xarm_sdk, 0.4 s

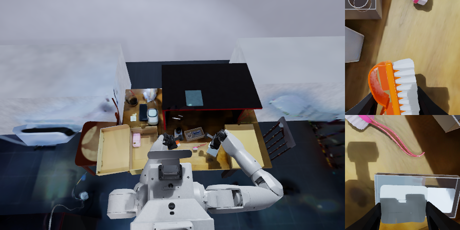R 462 -359 87, 7 16 -98, 87 -50 -2, 53. L 463 -52 110, 12 -40 -91, -97 -24 -2, 44. Camera -112 10 1491, 53 -3 -85, -5 -100 1
right.set_servo_cartesian([462.0, -359.2, 87.3, -179.0, -10.0, 59.7])
right.set_gripper_position(499)
left.set_servo_cartesian([463.1, -51.5, 109.8, -178.7, -24.5, -76.5])
left.set_gripper_position(412)

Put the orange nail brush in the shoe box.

right.set_servo_cartesian([469.3, -313.9, 98.7, -178.2, -13.6, 67.7])
right.set_gripper_position(476)
left.set_servo_cartesian([445.9, -15.2, 161.0, -176.6, -32.3, -83.9])
left.set_gripper_position(361)
